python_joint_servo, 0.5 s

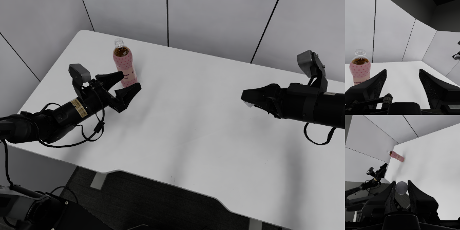R joints 3 84 -68 57 63 -27, 332 -129 301, 33 78 -54, 32 -63 -71, 28. L joints -2 83 -21 36 -60 -34, 350 185 225, 84 -53 -7, -50 -82 29, 81. Camera 20 -39 696, 48 14 -86, 28 -96 0
right.servo_j([0.060, 1.465, -1.194, 0.996, 1.093, -0.474])
right.gripper.move(0.028)
left.servo_j([-0.038, 1.454, -0.372, 0.620, -1.049, -0.589])
left.gripper.move(0.081)

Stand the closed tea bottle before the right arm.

right.servo_j([-0.105, 1.391, -1.132, 0.912, 1.125, -0.774])
right.gripper.move(0.000)
left.servo_j([0.032, 1.595, -0.423, 0.572, -1.005, -0.436])
left.gripper.move(0.090)
